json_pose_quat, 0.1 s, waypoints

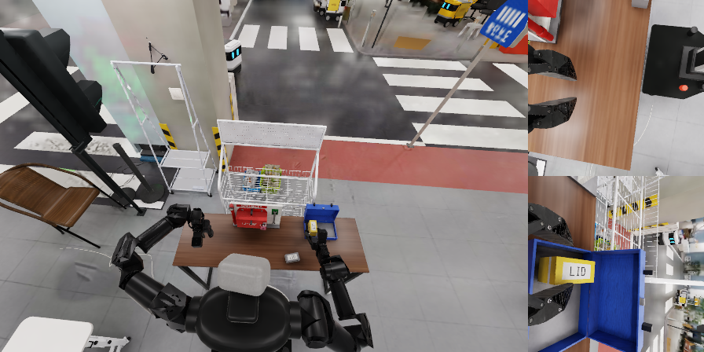R 509 -360 123, 86 6 -50, 7 -100 1, 62. L 395 287 196, 0 0 -100, -13 99 0, 27. Camera -45 -56 1357, 62 2 -79, 5 -100 1
{"right": {"position": [0.509, -0.360, 0.123], "rotation": [0.015, -0.865, -0.032, -0.500], "gripper": 0.062}, "left": {"position": [0.395, 0.287, 0.196], "rotation": [0.002, 0.064, -0.998, -0.001], "gripper": 0.027}}

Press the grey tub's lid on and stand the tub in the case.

{"right": {"position": [0.520, -0.348, 0.147], "rotation": [0.096, -0.847, -0.180, -0.490], "gripper": 0.063}, "left": {"rotation": [0.001, 0.066, -0.998, -0.001], "gripper": 0.028}}
